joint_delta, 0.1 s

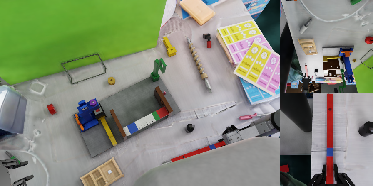R joints 38 82 -105 -104 14 -7 20, 148 -262 17, 0 49 -87, 100 -1 0, 15. L joints -53 104 86 -103 136 19 61, 240 337 242, 11 -71 -69, 99 14 1, 32. Camera 117 64 928, 32 -11 -94, -32 -95 0

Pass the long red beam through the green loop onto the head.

R506518504477500508510485 L500500500500500500500501
